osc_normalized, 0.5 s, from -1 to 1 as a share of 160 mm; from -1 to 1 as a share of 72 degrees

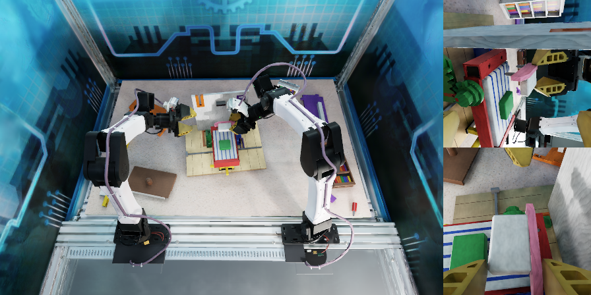R 382 -28 158, -4 78 -63, 100 1 -5, 39. L 393 130 163, 14 -95 -27, -1 -28 96, 92. Camera -152 -7 942, 48 2 -88, 0 -100 -2

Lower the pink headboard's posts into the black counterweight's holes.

[0.071, -0.025, -0.075, 0.034, 0.006, 0.001, 1.00, -0.001, -0.004, -0.009, 0.000, 0.000, 0.001, -1.00]
